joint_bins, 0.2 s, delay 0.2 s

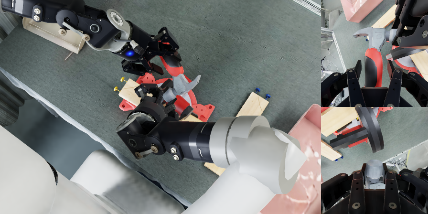R joints -106 -11 122 -124 57 -22 73, 380 -38 274, 72 8 -69, 27 88 38, 31. L joints -96 31 -102 -100 -50 -30 -26, 439 0 310, 33 -55 -77, -70 41 -59, 55. Camera 138 -179 1102, 24 16 -96, 56 -83 0

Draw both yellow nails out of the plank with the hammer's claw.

128 128 128 128 128 128 128 0 133 127 133 129 126 126 126 162
